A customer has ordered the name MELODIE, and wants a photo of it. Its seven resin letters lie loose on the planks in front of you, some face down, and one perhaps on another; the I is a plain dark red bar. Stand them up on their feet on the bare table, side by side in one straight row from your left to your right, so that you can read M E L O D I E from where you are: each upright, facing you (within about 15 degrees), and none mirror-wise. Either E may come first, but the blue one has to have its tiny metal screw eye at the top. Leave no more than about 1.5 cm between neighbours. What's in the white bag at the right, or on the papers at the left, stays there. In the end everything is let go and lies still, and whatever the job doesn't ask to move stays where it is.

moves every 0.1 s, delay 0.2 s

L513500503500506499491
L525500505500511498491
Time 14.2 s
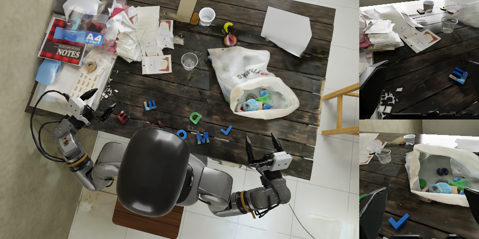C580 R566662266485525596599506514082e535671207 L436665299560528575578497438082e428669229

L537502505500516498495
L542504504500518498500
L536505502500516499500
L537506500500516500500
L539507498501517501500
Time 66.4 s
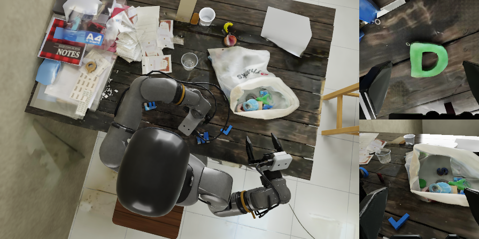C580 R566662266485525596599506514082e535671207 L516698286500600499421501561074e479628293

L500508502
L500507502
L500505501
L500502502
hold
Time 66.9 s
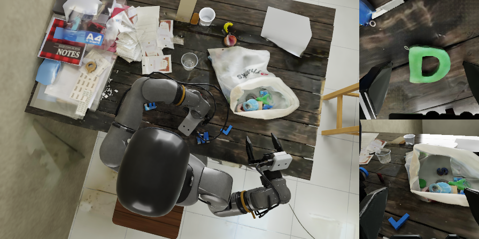C580 R566662266485525596599506514082e535671207 L516701286500600499421501561074e479630293

hold
L499501501501500500460
L499501501501500500460
L499501500500500500460
L498501500500500501460
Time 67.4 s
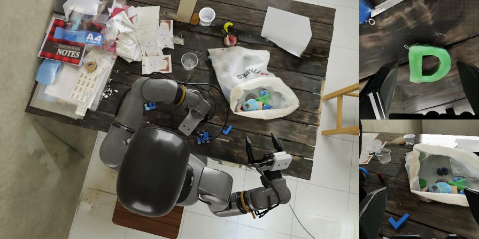C580 R566662266485525596599506514082e535671207 L516701286500600499420501561041e479630293

L498501500500500501460
L498501500500500501460
hold
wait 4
R498495506502498502460 L499490500
R497491512504497505460 L499479500
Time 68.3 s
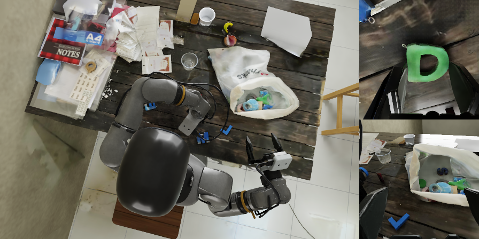C580 R566662266485525596599506514082e536671208 L516701286500600499420501561041e479629294

R494486519506495508460 L499476503498496496490
R492485522506493510479e516496505 L499480505496492492490
R490485524506492511491e517496506 L497485510494487489490
R487486526506491512500 L497484512493485487490
R487488527505492513500 L497484513492483486490
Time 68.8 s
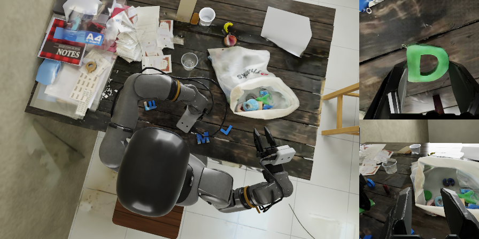C580 R564657273477517596597514521030e540671212 L514694290505600498416505553041e473626295

R486489527504491513500 L498485513492483486490
R485491528502490512500 L499486512492484486490
R483492529501489512500 L500486513493484486490
R481494529499489511500 L500486513493483486490
R480495530498488511500 L501486514493483486490
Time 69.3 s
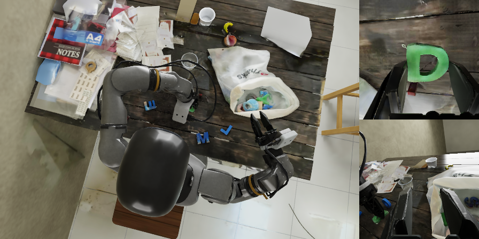C580 R559652286464506593590528534030e546671220 L510690297524597491407526527041e459625298

R478496530497488509500 L502486514493483486490
R476497531496487508500 L503486515493483485490
R474499530494487507500 L504486515493483485490
R473500530493487506500 L505486515494483485490
R472503528492487504500 L506486516494483485490
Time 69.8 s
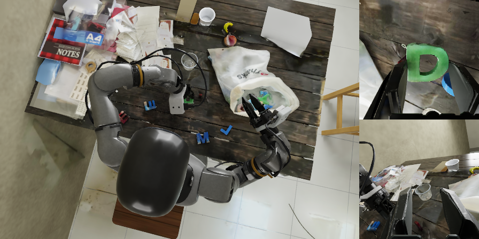C580 R550650299448503585579540546030e550670233 L508686304543590490410543499041e449626297

R472505528491488502500 L506486517494482485490
R473507527490489499500 L507486516494482485490
R474508526490489498500 L508486518494481485490
R475511523489490496500 L509486517494482485490
R476512522489491495500 L510486516494482485490
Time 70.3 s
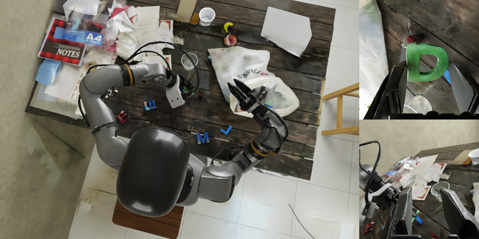C580 R539651310434511574569548554030e552666244 L509684311560580497423557471041e443629296

R478513520489493493500 L510486518495482485490
R480513519489494492500 L511487518494481485490
R483514517490495491500 L512487516494482485490
R485514516490495490500e503483517 L512487517494482485490
R488515515491496489500e503484515 L513488517495482485490
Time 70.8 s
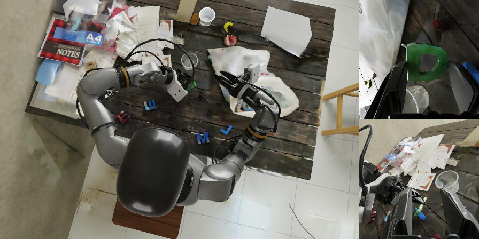C580 R530657319428528563567551553030e552661254 L511682317573568507446565446041e440632295

R488514515492497489500 L513488517495481485490
R488513514493497489500 L514489517495481485490
R492513514494498488500 L515489516495482485490
R497516511494499488500 L516489516495482485490
R501517508494500488500 L514489517495482486490
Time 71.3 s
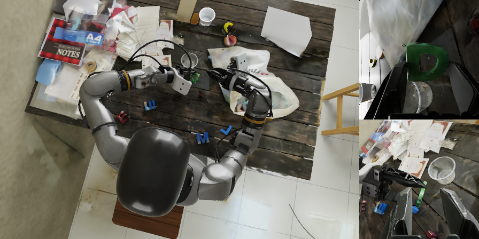C580 R526666324432548555573547549030e553656259 L516681323581555522475566429041e441636295

R501510506497500491500 L509489514497487490490
R503506504499500493500 L509490512497488490490
R505503504500500494500 L509491512498489490490
R505502504500500494500 L510492511497489490490
R504500503500500495500 L507491510499492493490
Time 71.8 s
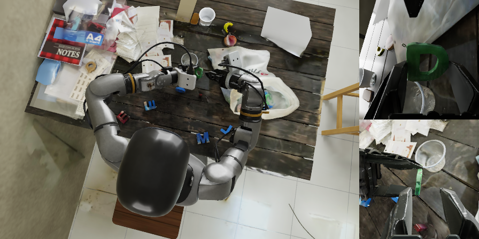C580 R527673325439561551579542545030e552654262 L520681327582546535499562421041e443640296

R500497505502500497500 L506491508500494494490
R498495507503500499500 L505491506500495495490
R496495508503500499500 L506492506500495495490
R495496508 L506492506500495495490
R495496508 L506492505500495495490
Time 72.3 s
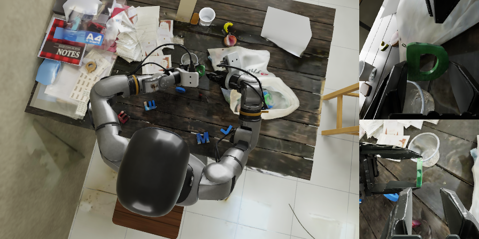C580 R528676325441564550580540544030e552654262 L521681330581542542510559420041e445643296

R495495508503499500500 L505492506500495495490
R495493507503499500500 L504491504500497496490
R496492506503499500500 L503491503501498497490
R497491506503499499500 L502491503501499497490
R498491506503499499500 L503491503501499497490
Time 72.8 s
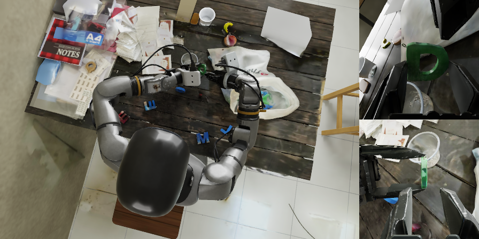C580 R527677326441564550580540544030e551654262 L522682331580541545516558420041e446644296

R498491506503499499500 L503491502501500497490
R498491505503499500500 L503491502
R497491505503499500500 L503491501
R497491505503499500500 L503491501
R498491505503500500500 L503491501
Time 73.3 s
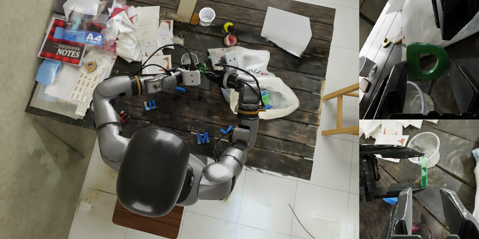C580 R527677326441564550581540544030e551654262 L522682331580540545517557420041e446644296

R498491505503500500500 L503491501
R498491505503499500500 L503491501
R497491504503499500500 L503491501
R497491504503499500500 L502492501
R498491504503499499500 L502494501
R498491504503499499500 L501496501
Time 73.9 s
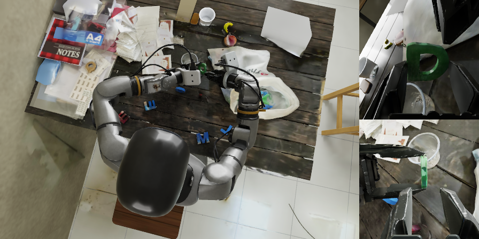C580 R527677326441564550581540544030e551654263 L522681331580539545517557420041e446644296

R498491504 L501497501
R498491504 L501497501
R498491504 L501497501
R499493504 L501497501
R499496503 L501498501
R499497502
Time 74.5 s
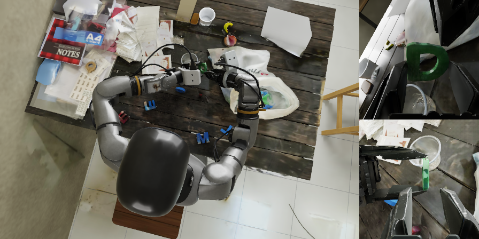C580 R526676327441563550580539545030e551654263 L523680331580538546518558420041e446644296

R499497502
R499497502
R499497502
R499497502
R499497502
R499497502
R499497502
R499498501
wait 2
R498501503
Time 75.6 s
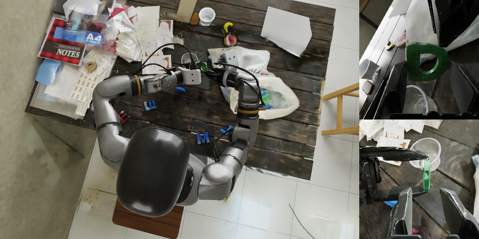C580 R526676327441563551581538545030e550654263 L523680332580538546518558420041e446644296

R496504506
R497504506
R497505505
R497504505
R496504505
R498503503
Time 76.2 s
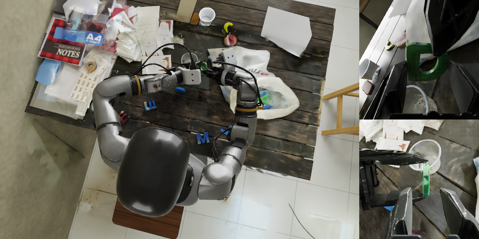C580 R525677329441563551580538546030e549654264 L523680332580538546518558420041e446644296

R498503503
R497503503
R497504503
R497503503
R498502503
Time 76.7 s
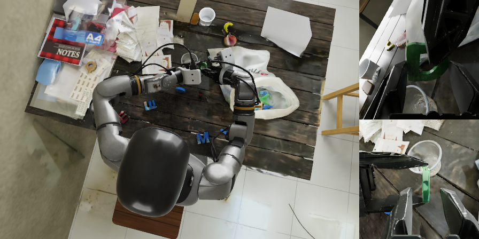C580 R524678330441563551580538545030e548654265 L523680332580538546518558420041e446644296

R498501502
hold
hold
hold
R499500500499500500470
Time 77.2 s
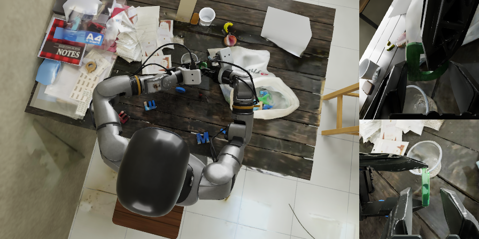C580 R523679331441563551581538545030e547654266 L523680332580538546518558420041e446644296

R500500500499500500470
R500500500499500500483
R500501499499500500494
R501501499500500500494
R501501499500500500494
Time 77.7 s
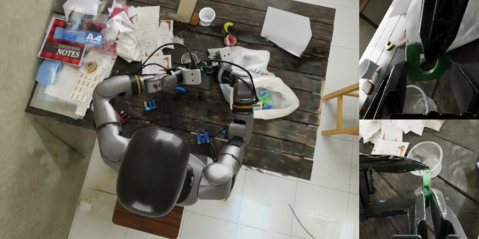C580 R523679331441563551580538545006e547654266 L523680332580538546518558420041e446644296

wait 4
L500500500500500500517
L500500500500500500517
L500500500500500500515
hold
hold
hold
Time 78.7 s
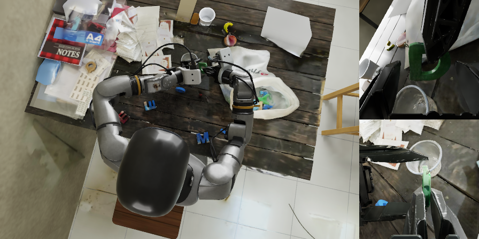C580 R523679331441563551580538545006e547654266 L523680332580538546518558420056e445644296

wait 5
L488495493
L475489486
L473490483498499502500
L482494482494499503500
R494497499501495497494 L482500481489498505500
R489494498502490494494 L473503481487496507500
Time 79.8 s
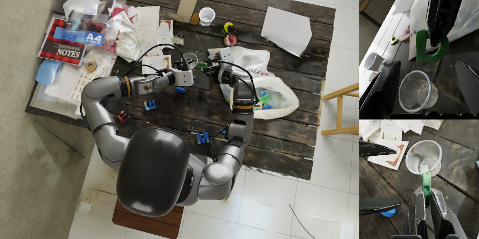C580 R523679331441563551580538545006e548653266 L515676328579540546518557420056e437639293

R484493496503485490494 L470505478485496508500
R481495494504483487494 L470507477484496509500
R480497491503481486494 L470510476484496509500
R481497489503481485494 L468512476484496509500
R484499488502481485494 L468514476484496509500
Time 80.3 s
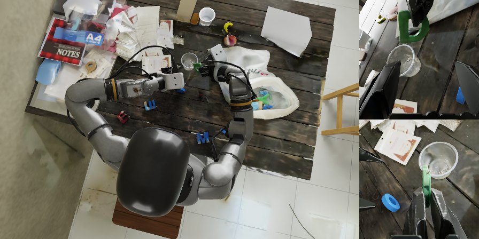C580 R516676329441569541573526563006e547649268 L502677320571557542518543411056e429633289

R485500487501482485494 L468515477483496509500
R488501486500482484494 L468519476483496509500
R489502485500482484494 L466521476483495509500
R493503484499483483494 L466524475483495509500
R495505483498484483494 L466526475483495510500
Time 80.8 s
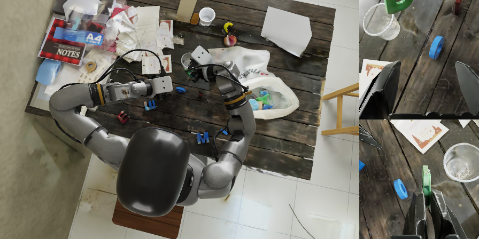C580 R510675323448582526556510582006e547644271 L488681312560573532520525405056e423628283

R499506484497485483494 L466528475483495510500
R502507485496487484494 L468527476484496509500
R503506489497491488494 L475522481487496507500
R505506490497493489494 L480520484489497505500
R506505491498494489494 L482519487491497505500
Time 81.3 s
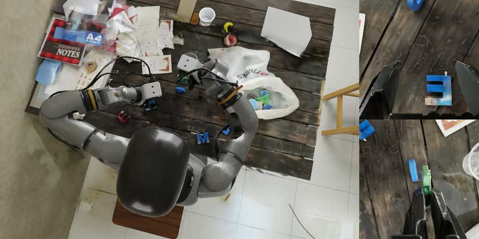C580 R508677316465593512537502593006e546638273 L476689303550585519524508403056e419627278

R507504492498494489494 L482519489492497505500
R506504494498496492494 L486514492494498504500
R506504496498497493494 L490510494496498503500
R506504496498497493494 L493507496497499502500
R506504497499498494494 L494506496
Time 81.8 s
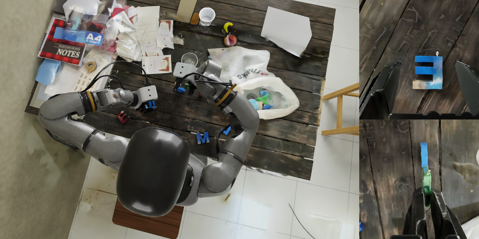C580 R510679312476597505529502596006e545635274 L472694300546588514526502403056e418628277

R505504498499498495494 L494506496
R505502499500499496494e500492501 L495506496
R503503501e500493501 L495506496
R500505500 L495506496
R499507500 L495505496
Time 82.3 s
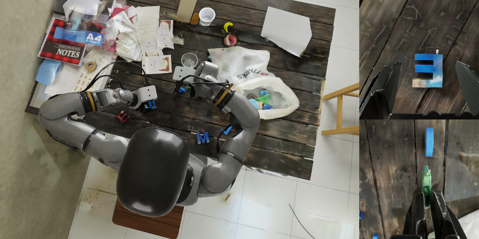C580 R513680310485599503525501597006e545634275 L471694300546588513526501403056e418628277

R499504502 L495505497
R498502502 L495505497
R498500502 L495505497
R499500502 L495505497
R499500502 L496505497
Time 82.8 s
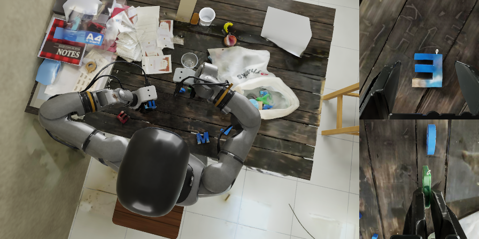C580 R513682310486599502525501597006e545633275 L471694300545588513526500403056e418628277

R499500502 L495505497
R499500502 L496505497
R499500502 L497504497
R499500502 L497504497
R499500502 L497504497
L497504497
L497504498
L497504498
L497504497
L497503497
L498503497
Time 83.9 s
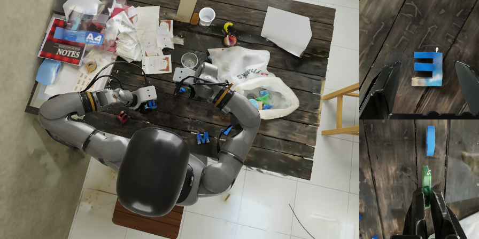C580 R513682310485599503525501597006e545634275 L471695300545588513526501403056e418628277

L497503497
L497503498
R500505500 L498503497499499501511
R500510500 L498503498499499501511
R501513501 L498503497499499501507
R502514501 L498503497
R502514501 L498503497
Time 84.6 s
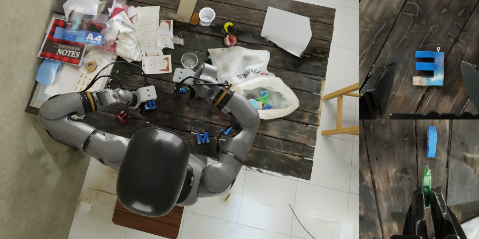C580 R512684310484599502525502597006e545635274 L471695300545589513527501404067e418628277

R502515501 L498503496
R502513502 L498508496498501500500
R502512502 L498512496
R502510502 L498513497499502501500
R503507501 L497509498
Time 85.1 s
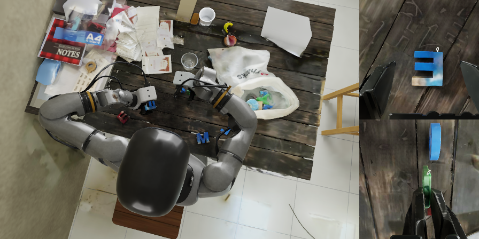C580 R512691310483599502526503597006e545639274 L471696300545588512526500403068e418628277

R503505501 L497508497
R502505500 L497509497
R502506501 L498510497
R502506500 L498509498
R503506501 L497509498
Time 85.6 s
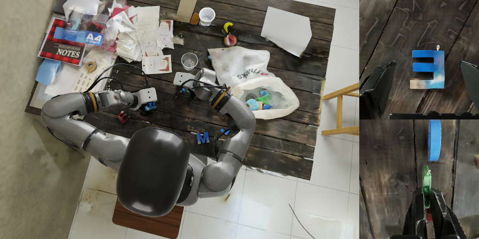C580 R512693310483599502526503597006e544640274 L471699300545589512524501403068e419630278

R503506500 L497508498
R502504501 L498506497
R502502500 L498505497
L497504497
R502501500 L497504496
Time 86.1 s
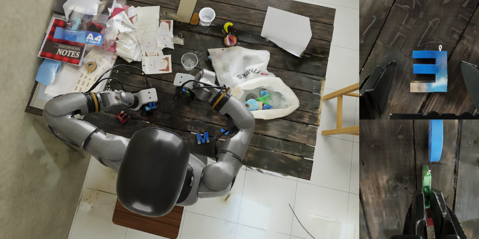C580 R512695310483599502526503597006e544641274 L471700300545588512524501403068e419631279

R502501500 L497504497
R502501500 L497504497
R502501500 L497504497
R502501500 L498503496
L497503496
L498503497
L498502497
L499502498
L499502498
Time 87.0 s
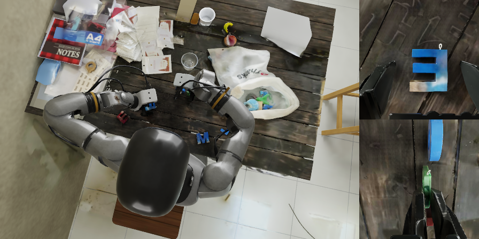C580 R512695310484599502526502597006e544641274 L470701300545589512525501403068e419631279

L499502498
L498502498
L498502498
L498502498
L499502498
L499501498
L499501499
L499501498
L499501498
R500500500500500500525 L499501498499500500460
R500500500500500500525 L499501499499500500460
R500500500500500500520 L499501499499500500460
R500500500 L498501499500499500466
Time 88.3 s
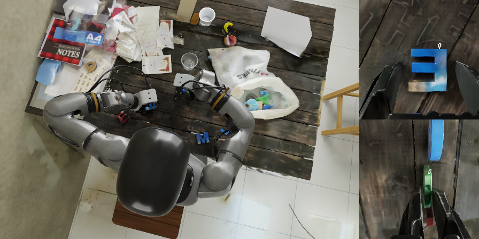C580 R513695310484599502526502597019e544641274 L470701299545589512525500403045e419631279

R501500500 L499501499500499500468
R500500500 L499501499499500500468
R500500500 L499501498499500500468
L499501498
L499501498
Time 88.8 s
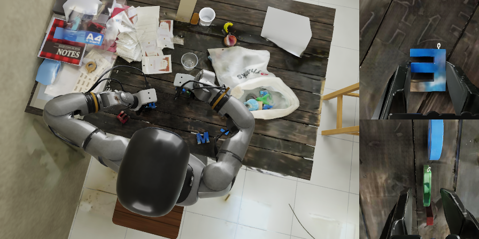C580 R513695310484599502526502597030e544641274 L470701300545589512525500403034e419631278

L499501498
L499501498
L499501498
L499501498
L499501498
L499501498
L500501498
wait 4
R500492500 L500490499
R500484500 L499479499
R500478500 L503476499499502497490
R500477499 L508480498499505494490
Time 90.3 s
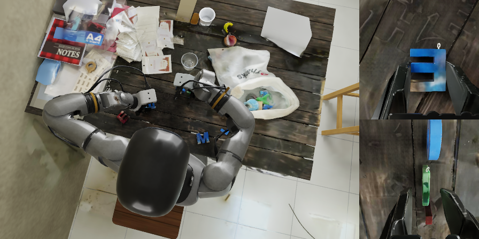C580 R513693310485599503525501597030e545640274 L469698299544589512525500403034e418630278

R498479496501496502500 L512482496498508491490
R497482493503492504500 L513479498499509489490
R494481489507487507500 L514479498499510488490
R491479487509483509500 L514480498499510488490
R489479485510480510500 L514480499499510488490
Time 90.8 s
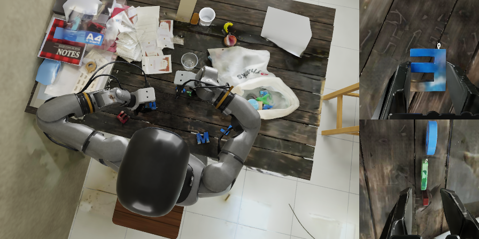C580 R513684309483598506518497598030e548636272 L473691296555584501515492401034e417627275

R488479486510479509500 L514480499499510487490
R488481485510479509500 L513481499499509487490
R489481485510480509500 L513482499499509487490
R490482485510480510500 L513483498498509488490
R489482486511480510500 L513484498498510488490
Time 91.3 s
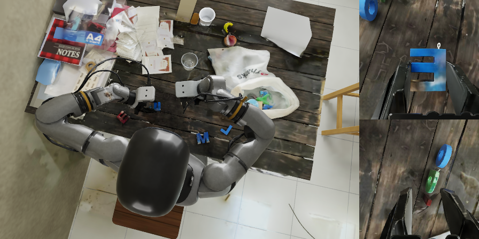C580 R511678303470595512493486599030e556635266 L478685294567574490500486401034e417627275

R489483486511480510500 L513484497498510487490
R489484485511480510500 L513485498499510487490
R490485485511480510500 L513485498499509487490
R491485485511480509500 L513485498499509487490
R491486486511480509500e507509486 L513486498498509487490
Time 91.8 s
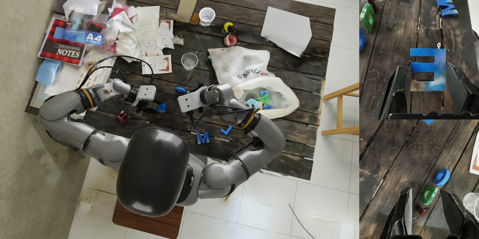C580 R507672297455588515469469590030e562636259 L483680291575561475482483403034e418628277

R491487486510481509500e505511487 L513486498498509487490
R492489486511481509500 L513487498498509487490
R493489487511481508500 L513487498498509487490
R495492487511481508500 L513487498498509486490
R494492487511482508500 L512488498498508486490
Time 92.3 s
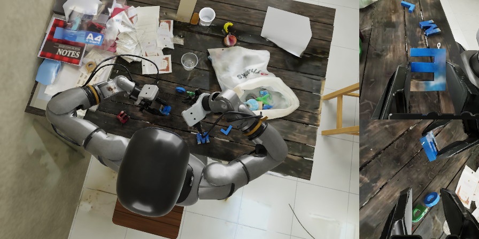C580 R503667290439579511451452573030e565639253 L488676288580546461465482408034e420632281

R496495489509485507500 L512489499498508487490
R497496491508487506500 L511490499499508488490
R499498495505492505500 L509491501500505491490
R497501497502496503500 L505493503500503493490
R496502499 L504494503500501494490
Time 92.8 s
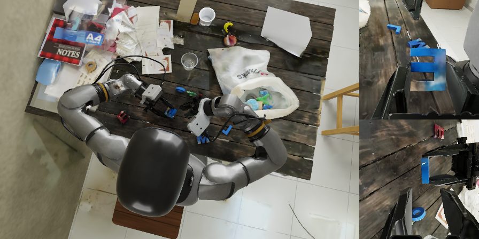C580 R501665285430571506441437550030e565641250 L493673285579530447449484415034e425637285

R495504500 L504494503500501495490
R496505500 L504494503501501495490
R496505499 L505494503501502496490
R496504499 L505495502501501496490
R497503499 L503495503501501496490
